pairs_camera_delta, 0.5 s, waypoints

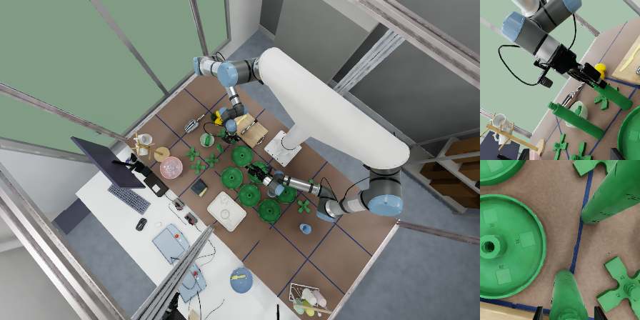R -61 -193 1423, 0 17 98, -84 -53 9, 60. L 65 41 1260, -74 -59 32, 49 -15 86, 88. Camera 1503, 0 -17 -98

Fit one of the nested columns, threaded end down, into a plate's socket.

R: position x=+0 y=+2 z=+9 grip=-40 | L: position x=+0 y=+0 z=+0 grip=-1
